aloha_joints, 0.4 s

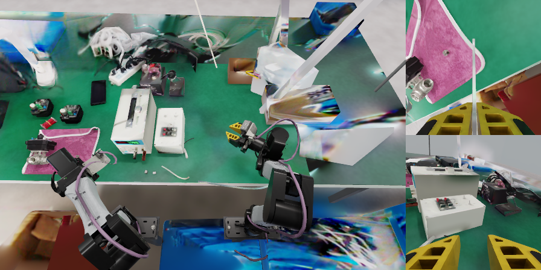R joints -14 82 25 49 -72 -19, 321 -147 191, 53 85 -5, 84 -51 20, 24. L joints 45 55 34 -35 2 86, 184 406 112, 43 38 -82, -53 -62 -57, 3. Camera -110 -26 895, 51 -2 -86, 0 -100 2
[0.781, 0.952, 0.596, -0.602, 0.038, 1.509, 0.03, -0.237, 1.429, 0.435, 0.851, -1.249, -0.339, 0.25]

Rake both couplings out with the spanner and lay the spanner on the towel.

[0.934, 1.183, 0.552, -0.165, 0.244, 1.406, 0.00, -0.237, 1.429, 0.435, 0.851, -1.249, -0.339, 0.25]
